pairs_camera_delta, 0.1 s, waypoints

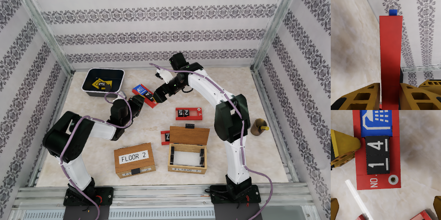R -13 -77 940, -56 31 77, 58 -52 63, 92. L -114 -53 976, 45 -58 68, 32 -60 -73, 16. Camera 893, -3 -56 -83

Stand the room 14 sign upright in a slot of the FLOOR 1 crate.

R: position x=-7 y=+21 z=+13 rotation rx=-3.4 ry=+0.0 rz=-1.0 grip=+1 | L: rotation rx=+0.0 ry=-0.5 rz=+0.3 grip=-16
